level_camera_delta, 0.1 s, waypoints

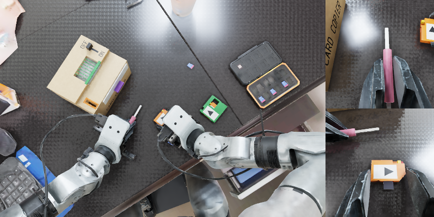R -2 704 118, -62 59 51, 64 1 77, 39. L -90 702 107, 40 59 70, 87 -1 -49, 10. Camera 720, -1 98 20, 100 1 0

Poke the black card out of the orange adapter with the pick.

R498498501502499502461 L500501499500500501490
